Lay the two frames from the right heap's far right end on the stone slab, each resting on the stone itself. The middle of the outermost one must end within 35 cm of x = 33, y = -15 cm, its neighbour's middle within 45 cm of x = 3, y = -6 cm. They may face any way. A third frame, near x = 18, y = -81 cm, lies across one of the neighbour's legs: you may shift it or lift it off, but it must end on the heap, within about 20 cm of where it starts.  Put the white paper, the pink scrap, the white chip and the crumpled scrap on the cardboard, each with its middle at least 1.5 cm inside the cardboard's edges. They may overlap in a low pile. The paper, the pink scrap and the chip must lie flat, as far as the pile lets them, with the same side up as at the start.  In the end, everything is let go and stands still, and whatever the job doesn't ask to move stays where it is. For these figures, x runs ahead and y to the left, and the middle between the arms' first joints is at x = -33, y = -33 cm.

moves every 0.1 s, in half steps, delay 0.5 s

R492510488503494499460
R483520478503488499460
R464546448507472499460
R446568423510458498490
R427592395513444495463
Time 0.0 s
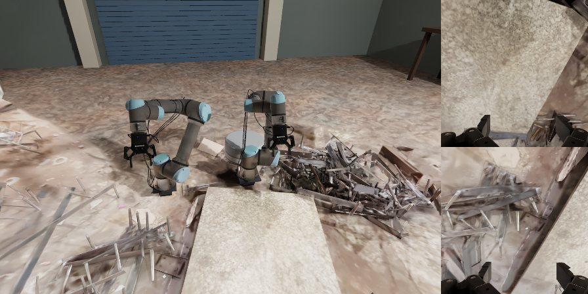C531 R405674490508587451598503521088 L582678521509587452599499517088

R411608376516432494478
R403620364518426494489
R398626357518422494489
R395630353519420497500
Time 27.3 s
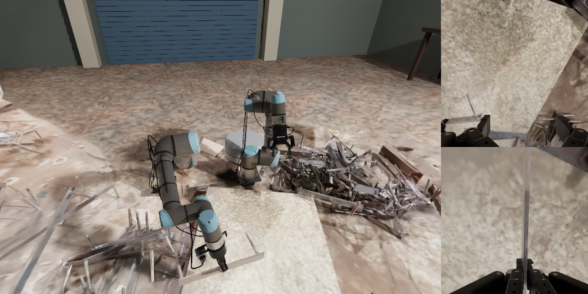C531 R509754411520598497466510594007 L582678521509587452599499517088

R533572505
R520560504
R512542503
R506528502
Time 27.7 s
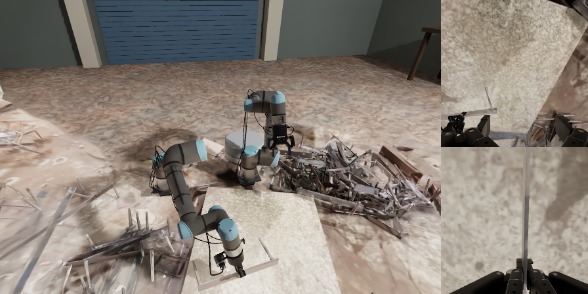C531 R526767413520598497466510593007 L582678521509587452599499517088

R503518503501500503525
R501514503501500503525
R501510503501500503525
R501508503500500500525
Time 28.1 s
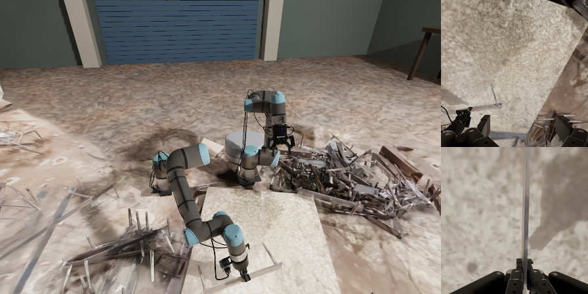C531 R531776413520598497466510593007 L582678521509587452599499517088

R501508503500500500514
R501508503
R501506503
R499504502
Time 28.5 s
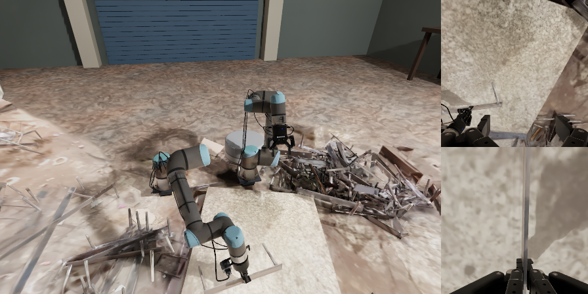C531 R531778413520598497466510593012 L582678521509587452599499517088

hold
hold
hold
hold
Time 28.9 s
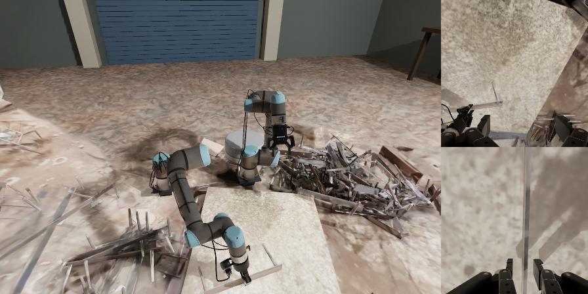C531 R531778413520598496466510593032 L582678521509587452599499517088

hold
hold
hold
hold
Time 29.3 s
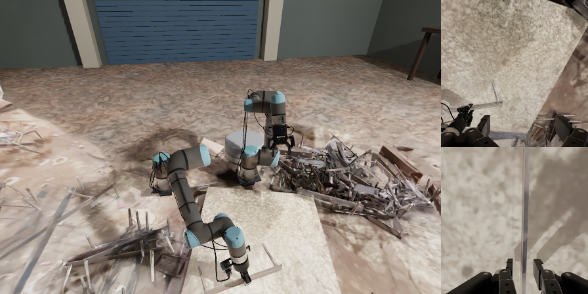C531 R531779413520598497466510593032 L582678521509587452599499517088

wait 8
R497484501
R493466501
R470434505501496503500
R449406509501492503500
R401404514502476505500
R358410522501462509500
R321428528500450511500
R295442533500442511500
R281460535499438513500
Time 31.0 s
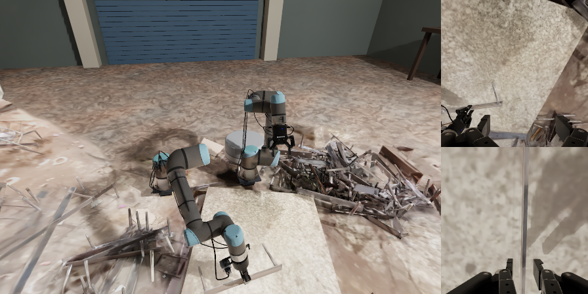C531 R530775413520598497466510593032 L582678521509587452599499517088

R274474537499436513500
R270494535498436514500
R269508537498436514500
R270528535496438514500
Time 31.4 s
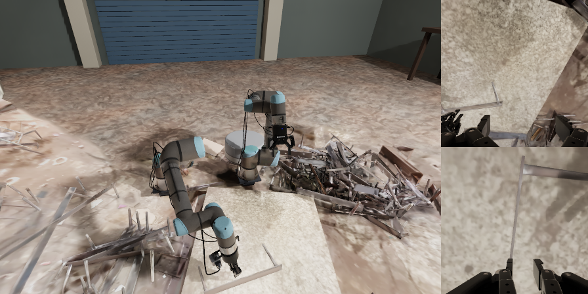C531 R515764415517599499453509588032 L582678521509587452599499517088

R272542536497440512500
R276558536495438511500
R279570535495438511500
R293574532495440511500
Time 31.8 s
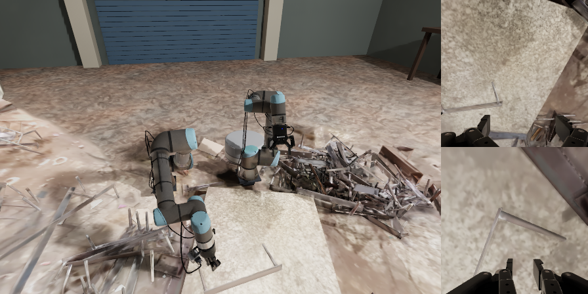C531 R489760419512599502431506573032 L582678521509587452599499517088

R307576531493444510500
R344566525494454508500
R376554521495464507500
R419536516498476504500
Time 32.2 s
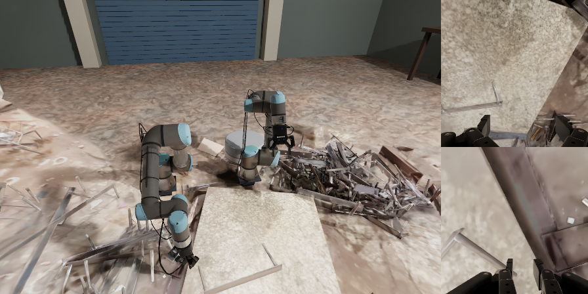C531 R461764423506600503415503552032 L582678521509587452599499517088

R450524509499486502500
R474514506499492502500
R488508503
R494504504
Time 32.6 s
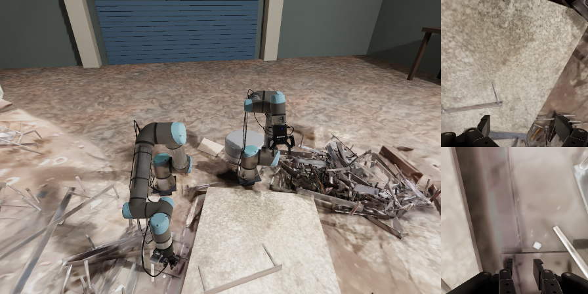C531 R438772426501600501405501531032 L582678521509587452599499517088

R497504503
hold
hold
hold
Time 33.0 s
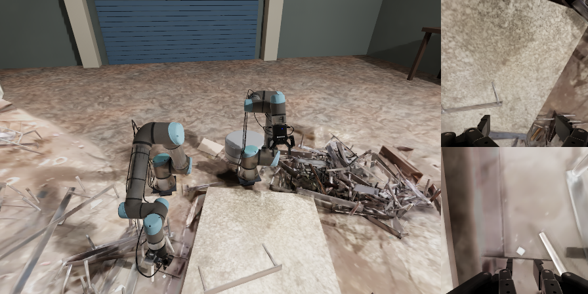C531 R430775427500600500403500524032 L582678521509587452599499517088

hold
hold
R503514499
R503530499501498498500
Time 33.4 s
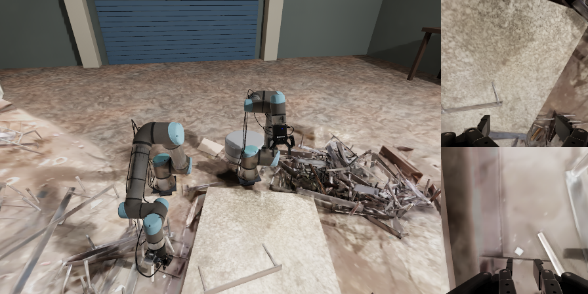C531 R430776427499600500403499523032 L582678521509587452599499517088

R503566497
R504598495503494499500
R504610495
R503612497
R503594499
R502576501
R502552501
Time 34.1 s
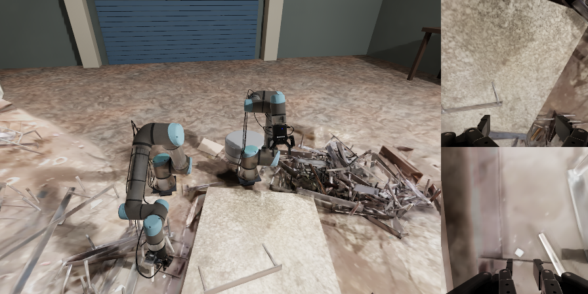C531 R430779427500600500403500523032 L582678521509587452599499517088

R502534501
R502520501
R502512501
R502508501
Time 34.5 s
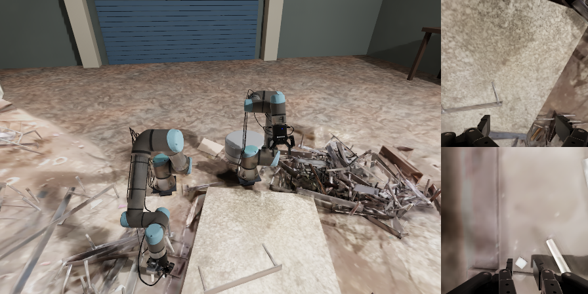C531 R430791427500600500402500521032 L582678521509587452599499517088

R502504501
hold
hold
hold
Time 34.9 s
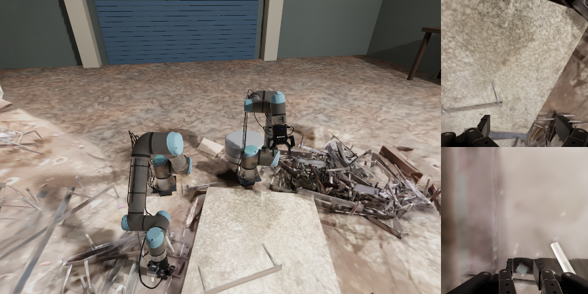C531 R430796427500600500402500521032 L582678521509587452599499517088

hold
R500500500
hold
R500502500498498499500
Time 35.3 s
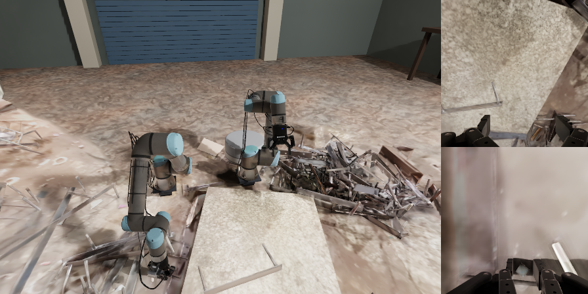C531 R430797427500600501402500521032 L582678521509587452599499517088

hold
R500504500
R499506502500496500500
R499506502
R500500500500500500500
hold
R500498500
R500496500
R499494502
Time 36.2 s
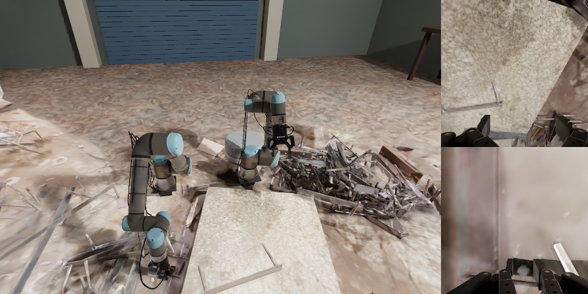C531 R430797427500600500402500519032 L582678521509587452599499517088

R500494500
R500494500
R500494500
R500496500
hold
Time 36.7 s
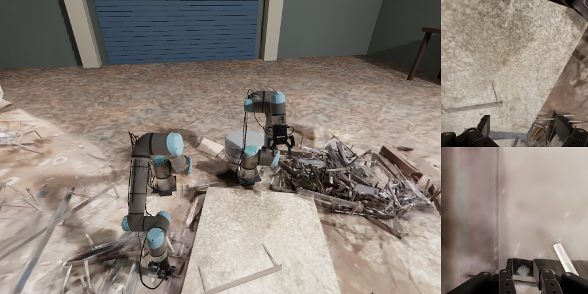C531 R430797427500600500402500519032 L582678521509587452599499517088

hold
hold
hold
hold
hold
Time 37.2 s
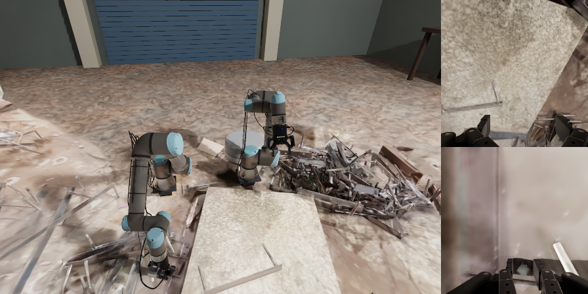C531 R430797427500600500402500519032 L582678521509587452599499517088

R499502497500498500500
R499502497
hold
hold
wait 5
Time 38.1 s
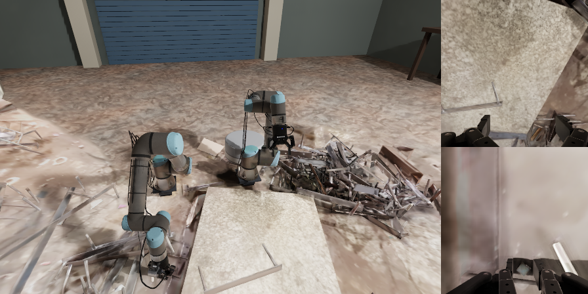C531 R430796427500600500402500519032 L582678521509587452599499517088

hold
R498500499500500500468
R498500499500500500468
R500500500500498500468
hold
R500500500500498500481
R500500500500500500481
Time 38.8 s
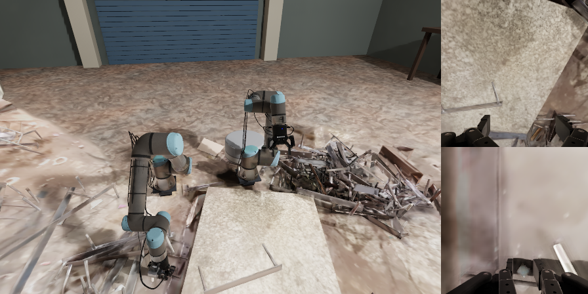C531 R430797426500600500402500519032 L582678521509587452599499517088

R500500500500500500481
hold
hold
hold
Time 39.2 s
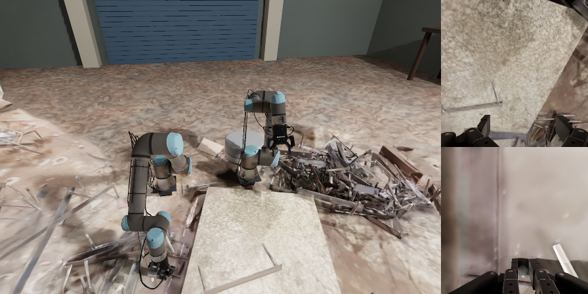C531 R430797426500600500402500518019 L582678521509587452599499517088

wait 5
R500482500
R500464500
R493424512500504500490
R485390524500506500490
R463370562500518500490
R443364598500528500490
R426364629500536500490
R415368651500542500490
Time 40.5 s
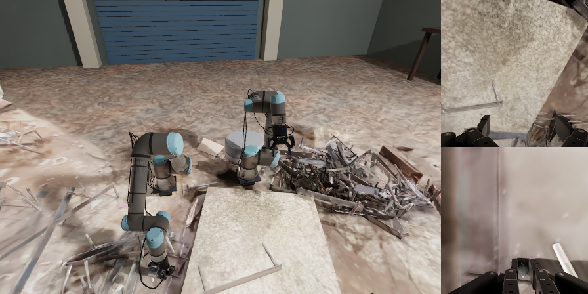C531 R430795427500600500402500518020 L582678521509587452599499517088

R407376665500546500490
R403382672500548500490
R401390677500550500490
R400396681500550500490
